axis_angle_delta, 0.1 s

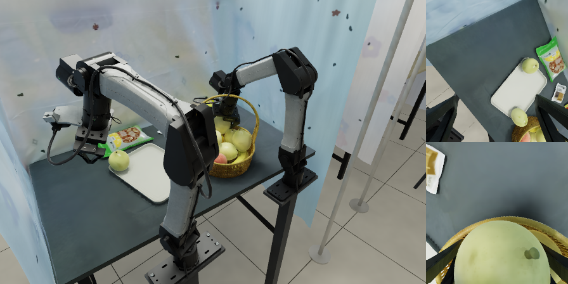R 364 -214 94, 33 4 -94, -53 -82 -22, 80. L 271 307 293, 41 12 -91, 77 -58 27, 98. Camera -384 459 719, 62 -53 -58, -65 -76 -1

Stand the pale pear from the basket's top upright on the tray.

right position: 0.4 0.0 1.6; rotation: 0.02 -0.95 0.32 1.5; gripper: 6.6
left position: 0.0 0.0 0.0; rotation: 0.23 -0.67 -0.71 0.1; gripper: 9.8
